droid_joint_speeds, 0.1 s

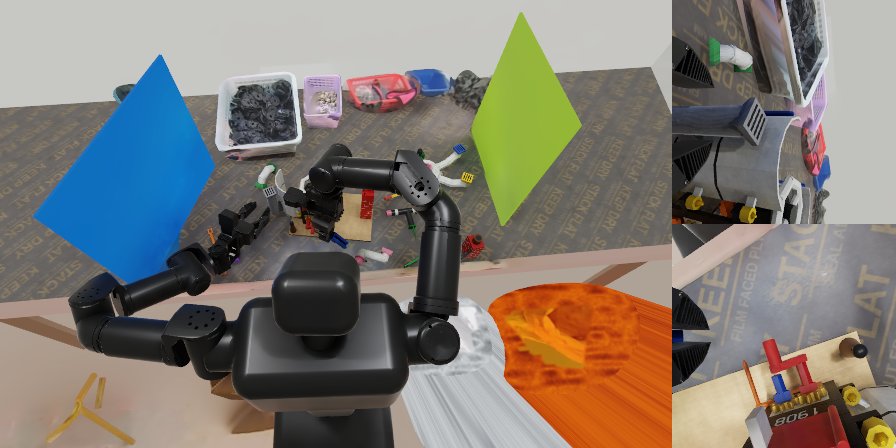R joints 65 -171 -68 -85 -130 74 -16, 394 -10 104, -1 0 -100, 89 -45 -1, 10. L joints -65 80 -100 -123 67 -13 24, 500 208 118, 87 -41 -26, -43 -90 -1, 45. Camera -167 -34 1178, 49 0 -87, -3 -100 -1

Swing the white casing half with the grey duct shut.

[-0.12, -0.05, 0.17, -0.05, 0.04, -0.14, 0.20, 1.00, 0.05, -0.10, -0.02, 0.01, -0.03, -0.05, 0.24, 0.52]
